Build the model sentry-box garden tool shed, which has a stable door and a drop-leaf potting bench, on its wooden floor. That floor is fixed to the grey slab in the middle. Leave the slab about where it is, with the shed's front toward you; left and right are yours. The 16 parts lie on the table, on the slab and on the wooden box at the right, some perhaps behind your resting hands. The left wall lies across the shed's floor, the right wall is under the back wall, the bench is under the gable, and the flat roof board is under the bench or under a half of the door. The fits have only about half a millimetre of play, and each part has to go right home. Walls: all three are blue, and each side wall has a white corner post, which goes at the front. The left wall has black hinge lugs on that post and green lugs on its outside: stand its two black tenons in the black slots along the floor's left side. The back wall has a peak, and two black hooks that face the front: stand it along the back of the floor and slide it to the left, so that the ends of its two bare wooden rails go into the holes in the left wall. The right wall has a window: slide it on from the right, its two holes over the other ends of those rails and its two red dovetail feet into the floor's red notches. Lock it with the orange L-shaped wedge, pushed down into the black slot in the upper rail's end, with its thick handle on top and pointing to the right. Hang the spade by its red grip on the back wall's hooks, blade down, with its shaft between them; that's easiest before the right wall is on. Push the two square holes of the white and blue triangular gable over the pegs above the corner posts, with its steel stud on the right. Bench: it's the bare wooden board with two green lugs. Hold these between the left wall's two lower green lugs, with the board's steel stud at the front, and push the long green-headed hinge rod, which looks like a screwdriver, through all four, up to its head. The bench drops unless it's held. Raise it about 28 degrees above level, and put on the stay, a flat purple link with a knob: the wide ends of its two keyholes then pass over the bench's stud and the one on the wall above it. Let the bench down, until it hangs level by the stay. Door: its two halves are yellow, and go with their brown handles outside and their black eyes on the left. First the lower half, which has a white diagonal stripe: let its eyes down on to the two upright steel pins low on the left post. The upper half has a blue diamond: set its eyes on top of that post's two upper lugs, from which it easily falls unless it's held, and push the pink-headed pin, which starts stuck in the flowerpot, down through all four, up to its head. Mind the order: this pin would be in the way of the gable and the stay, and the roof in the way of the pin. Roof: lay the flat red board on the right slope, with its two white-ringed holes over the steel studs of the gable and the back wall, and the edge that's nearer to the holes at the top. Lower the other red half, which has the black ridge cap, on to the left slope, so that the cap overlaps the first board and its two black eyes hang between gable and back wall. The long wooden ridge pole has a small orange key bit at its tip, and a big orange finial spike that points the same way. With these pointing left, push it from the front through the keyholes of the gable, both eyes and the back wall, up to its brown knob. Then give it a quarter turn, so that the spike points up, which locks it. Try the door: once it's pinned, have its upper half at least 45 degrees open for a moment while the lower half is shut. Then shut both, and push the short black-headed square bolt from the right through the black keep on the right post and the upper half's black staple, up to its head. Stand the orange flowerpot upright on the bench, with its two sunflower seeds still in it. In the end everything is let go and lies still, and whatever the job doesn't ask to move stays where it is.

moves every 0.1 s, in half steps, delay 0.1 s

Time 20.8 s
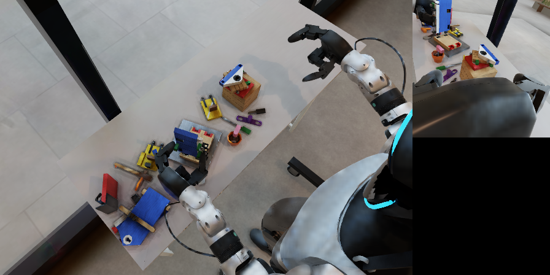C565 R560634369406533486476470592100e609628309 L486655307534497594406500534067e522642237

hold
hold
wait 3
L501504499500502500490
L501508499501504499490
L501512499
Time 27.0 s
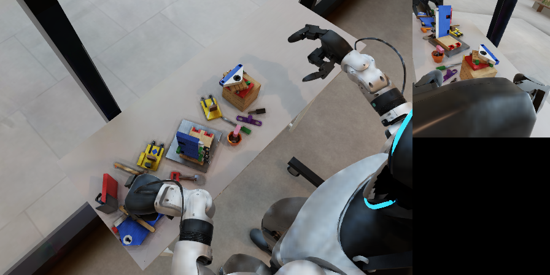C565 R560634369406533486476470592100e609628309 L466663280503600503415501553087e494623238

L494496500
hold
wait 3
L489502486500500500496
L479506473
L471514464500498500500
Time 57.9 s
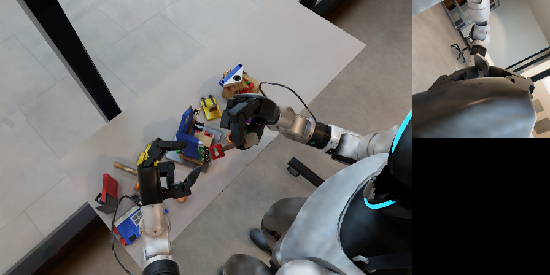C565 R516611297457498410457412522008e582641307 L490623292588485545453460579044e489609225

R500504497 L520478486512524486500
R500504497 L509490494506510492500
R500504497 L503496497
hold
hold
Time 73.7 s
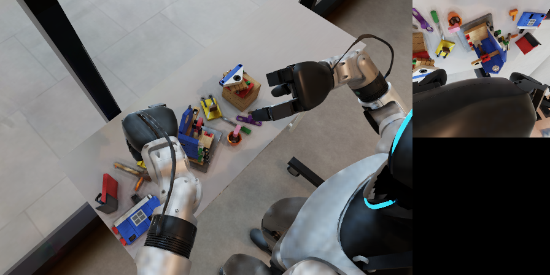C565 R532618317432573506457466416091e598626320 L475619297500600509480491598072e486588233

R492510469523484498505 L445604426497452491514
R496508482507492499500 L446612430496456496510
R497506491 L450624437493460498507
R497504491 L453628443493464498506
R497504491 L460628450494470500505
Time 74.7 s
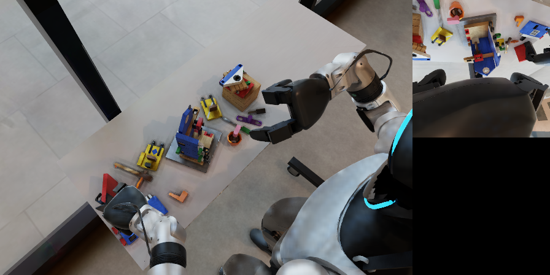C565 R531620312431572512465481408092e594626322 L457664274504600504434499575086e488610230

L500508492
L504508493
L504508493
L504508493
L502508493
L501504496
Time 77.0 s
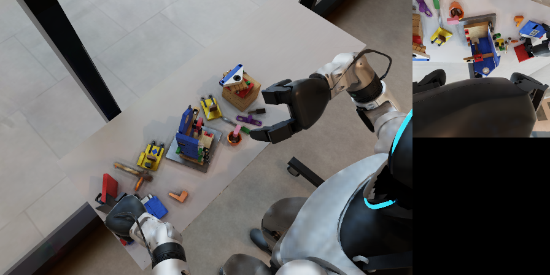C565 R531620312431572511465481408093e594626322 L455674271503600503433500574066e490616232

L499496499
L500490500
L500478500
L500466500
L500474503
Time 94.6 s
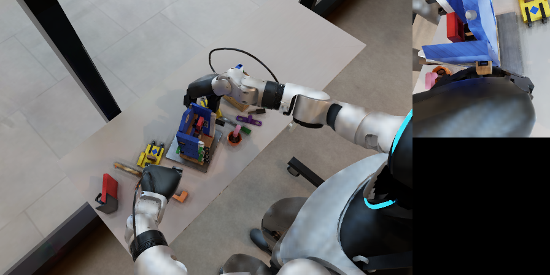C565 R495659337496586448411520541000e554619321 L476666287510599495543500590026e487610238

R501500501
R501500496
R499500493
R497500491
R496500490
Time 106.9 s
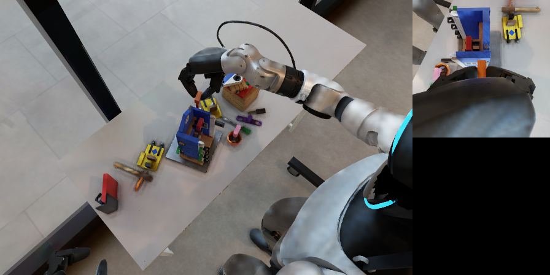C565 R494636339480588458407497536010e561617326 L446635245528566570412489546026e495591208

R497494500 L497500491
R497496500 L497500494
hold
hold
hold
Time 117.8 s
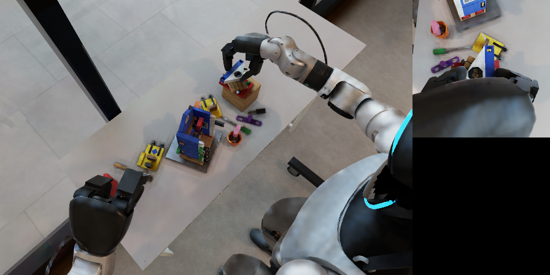C565 R518645364466589468426495567040e577621328 L470609276544552573532415541026e487603224

hold
R499492496
R499484490499498501490
R496466462494488508490
R494452436490480515490
R488448398485466522490
R482452372483458528490
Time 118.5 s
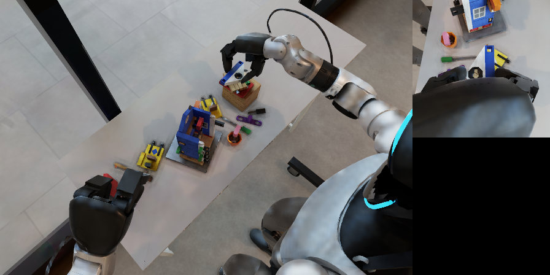C565 R517639357464585462421493561040e580621327 L470609276544552573532415541026e488603224

R478458357482452534490 L515512507499500501504
R478464354481452535490 L532522513
R479480351480452536490 L569546531500500500505
R480492353480452536490 L597560546503500500505
R481508360481452535490 L618566556504500501506e520530472
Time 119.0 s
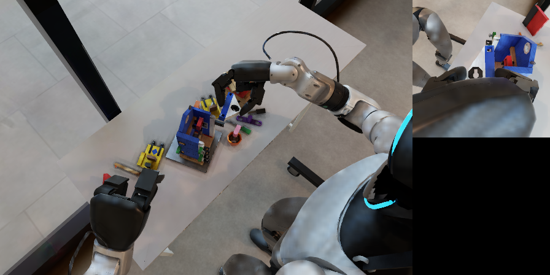C565 R514632329462571440408481535040e584628323 L475614278544554572532416544026e489605219

R484520365482454531490 L621566559507500504506e517542489
R488524395487464524490 L609566550504500504505
R491522419488474517490 L598564541503500503505
R497518456493486507490 L565542527500500506505
R500512477496494501490 L544528516
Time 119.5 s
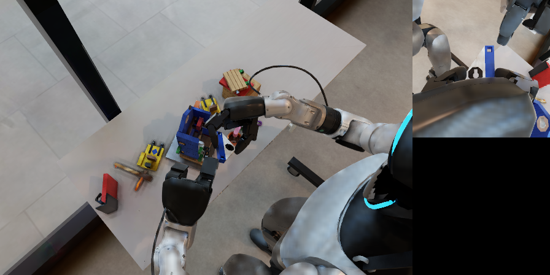C565 R511635305468554422408462511040e584636314 L501630289544552573531415542027e494615217

R503508489 L523514506
R503508492 L516508502
R503508492 L510504499
R503508492 L508504500
R502506493 L510504499
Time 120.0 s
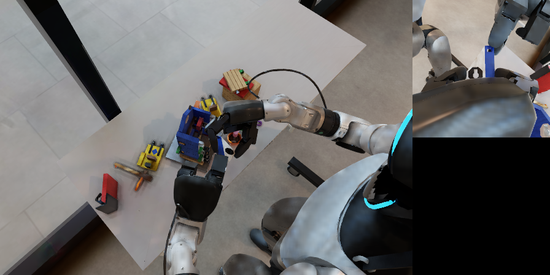C565 R511635303469554421408462510040e584636314 L504632291543553573533416542028e495618217

R501502496 L507504499
L504502499
hold
hold
hold
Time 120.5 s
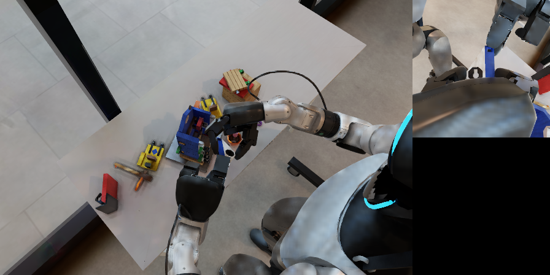C565 R511636303470553421408462510040e584637313 L505632291543553573533416542028e495618218

L503504506
L505506511
L510514521501500501500
L512520527
L511520526
L508516520
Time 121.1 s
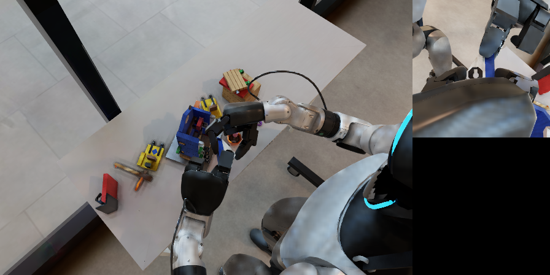C565 R511636303470553421408462510040e584637313 L508635294544552573533415541028e496621220

L503510511500500503484
L500504506500500503484
L497500503500500503490
hold
hold
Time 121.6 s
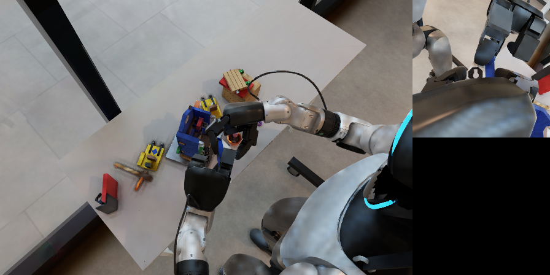C565 R511636303470553421408462510040e584637313 L508637296543553573534415541017e496623222

hold
hold
L500500500500500500485
L500502500500500500485
L500500500500500500493
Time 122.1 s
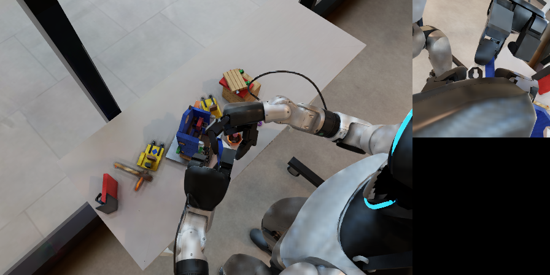C565 R511636303470553421408462510040e584637313 L508636296543553573534415541011e496623223

L499500499500500500493
L500500500500500500493
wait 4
R500500500500500500528
R500500500500500500528
R500500500500500500518
R500500500500500500513
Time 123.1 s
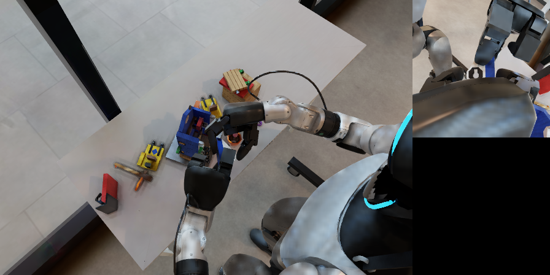C565 R511636303470553421408463510049e584637313 L508636296543553573534415541011e496623223

R500500500500500500509
R500500500500500500507
R500500500500500500506
R500500500500500500505
R500500500500500500505
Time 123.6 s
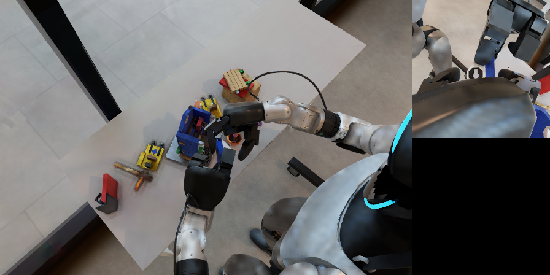C565 R511636303470553421408463510056e584636313 L508636296543553573534415541011e496623223

R503492506500500500505
R505486511
R511472523
R515462530
R525456543
R533458551
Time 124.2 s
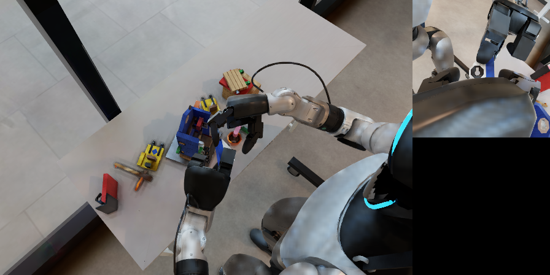C565 R513632306470554421408463510057e585635315 L508636296543553573534415541011e496623223

R533464549 L500494503502498490493
R528470543 L501486504505498482493
R515480527503504506496 L503472511511494459493
R507488516504508510500 L504460516517492442493
R501490507508512514491 L502452520520488431493
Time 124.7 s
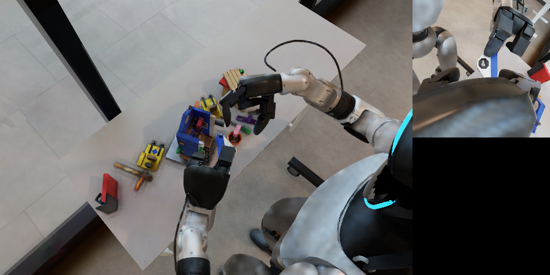C565 R519626314469554422408462510057e589632318 L509634298548544576522410538011e497625223

R500490506512516521492 L502448520521488427493
R500488506515520524489 L501450518521488427493
R500488506517520526492 L501450518521488430493
R500486506518520524490 L498462513515490447493
R499488504518520524493 L500472508512494461493
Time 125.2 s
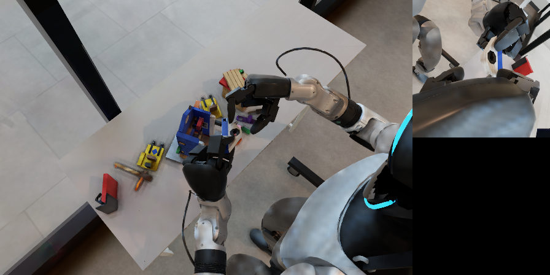C565 R520624314451553431417447518046e593634314 L510625302554505584470408525011e503631227

R499490504517518523492 L499482504507496479493
R500494503515518521494 L499490501504498490493
R501496501514516520493 L497494500
R501496501514518520495 L497496500
R499494501515518521494 L499496499
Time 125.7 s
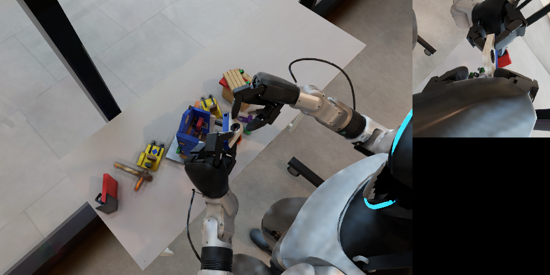C565 R520623315434550443430433522036e595637309 L510623303553496585459411521011e504633228

R499494499517518520495
R499494499517516520500
R500494497514516520500
R500494497514516520500
R499496496514516520500
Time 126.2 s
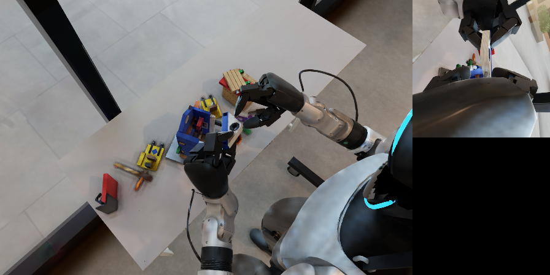C565 R520621315419542460446419524030e596639303 L509623303552495585459411520011e504633228

R499496496514514520500
R499498496512512519500
R499500499510510513500
R499502496507508510500
R499504496504506504500
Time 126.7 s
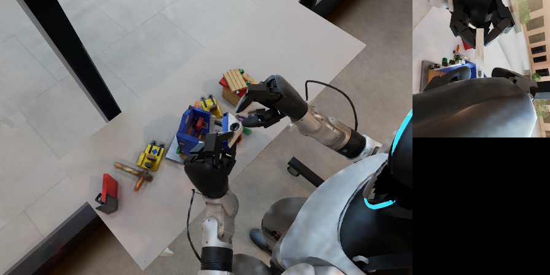C565 R520619315409533473462410521030e596641298 L509623303552495585459411520011e504633228

R499508496
R499508496
R499506496
R499506496
R499506496
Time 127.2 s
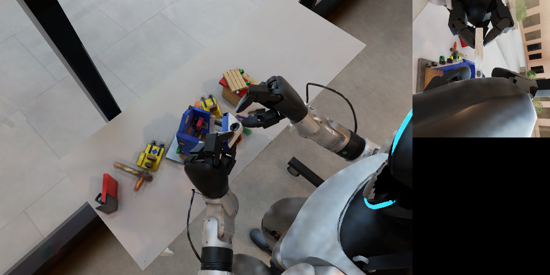C565 R520619315408531476464409520030e596641297 L509623303552495585458411520011e505633228

R500504497
hold
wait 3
R493504498
R487508496499500499500
R476512493
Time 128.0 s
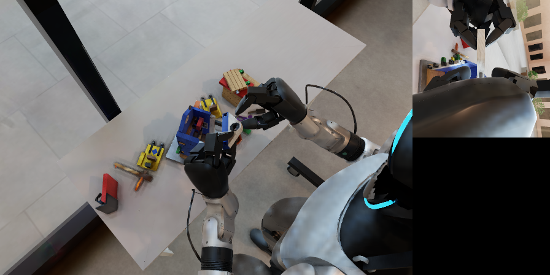C565 R519620314409532475463410521030e596641297 L509623303552495585458411520011e505633228

R469514491499502499500
R470512492
R475510494
R485504495500500500486
R493502498500500500486
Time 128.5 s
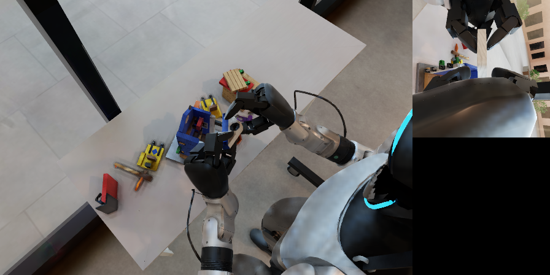C565 R514623312409533476462410522028e592643296 L509623303552495585458411520011e505633228

R497500500501500501490
hold
hold
R497496497
hold
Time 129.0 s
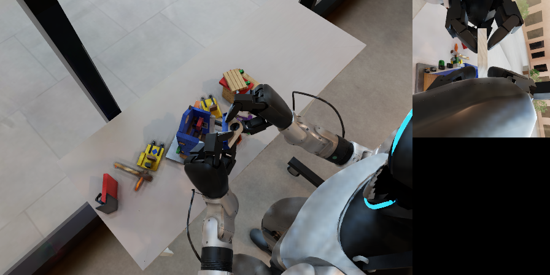C565 R514623312409533476462410522017e591643296 L509623303552495585458411520011e505633228

R499498499500498500485
R500498500500500500485
R500500500500500500494
R500500500500500500494
R500500500500500500494
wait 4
L500500500500500500530
L500500500500500500530
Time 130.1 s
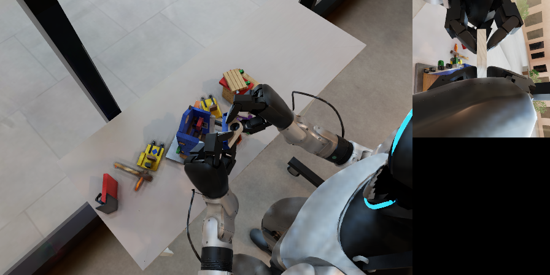C565 R513623312409533476462410522011e591643297 L509623303552495585458411520012e505633228

L500500500500500500522
L500500500500500500515
L500500500500500500510
L500500500500500500508
L500500500500500500506
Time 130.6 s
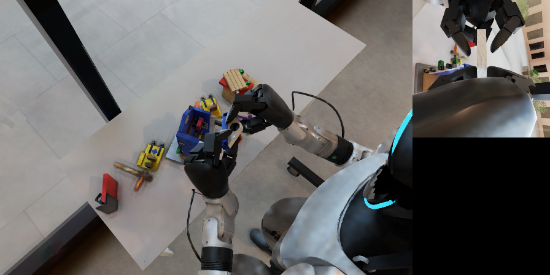C565 R513623312409533476462410522011e591643297 L509623303552495585458411520029e505633227

L500500500500500500505
L500500500500500500505
hold
L503498494
L506496486
L509488472
L512482461499498501500
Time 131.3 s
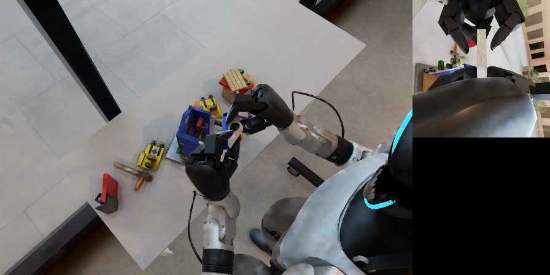C565 R513623312409533476462410522011e591643297 L510622301553494585458412520030e505633225

L502476451494496500500
L491474445492494500500
R500506503499500487494 L460470436487490496500
R497512506499502476494 L440468430486486494500
R496522513498508452494 L416462422486480491500
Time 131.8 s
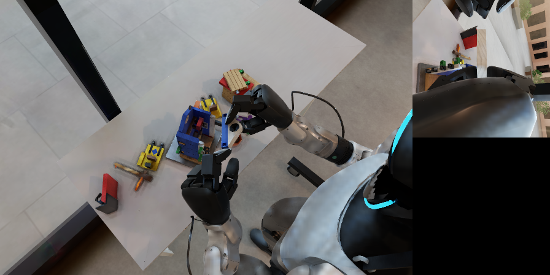C565 R513624312410536475458412522011e590643297 L507618289548501588455414525030e505625213

R493534518500512431494 L405458419487476493500
R491542522499514415494 L391458419493470493500
R493550524497516408494 L384456423500468494500
R495554527496518407494 L373458429507466499500
R495556527496518404494 L367462434510464504500
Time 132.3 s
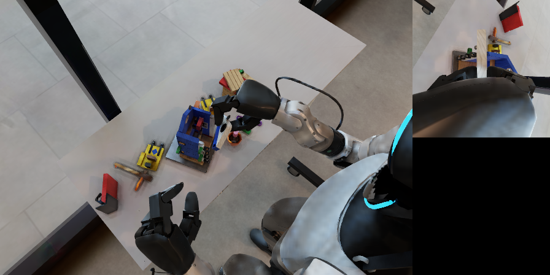C565 R509630315441578479419446525011e581641305 L486613270530508595445420524031e503605200

R495552527496518415494 L360468438513462510500
R494546525497516428494 L358474440513462513500
R497532520497512456494 L360480444512464516500
R497520514499508476494 L364488448512464516500
R498508510500506492494 L393498461507472513500
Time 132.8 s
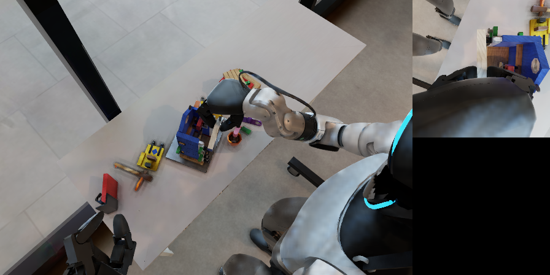C565 R506639319487597480406494532011e566634313 L458606259505498600449414501031e502606202

R497498508 L420504469503478509500
R498494507 L457504478497488506500
R498494507 L478502485497492503500
R498494507 L492500491
R496494507 L494498494
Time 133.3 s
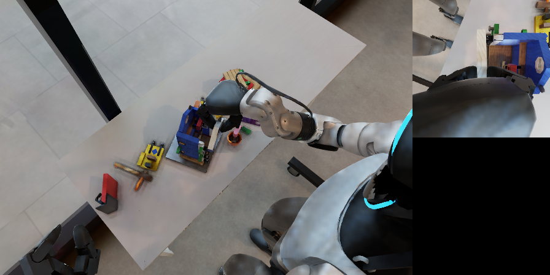C565 R506640319489597480406497533011e566634313 L446607255495494600453412492031e498613208

R497496506 L494498494
R499498504 L494498494
L496496496
L497496497
L499496499
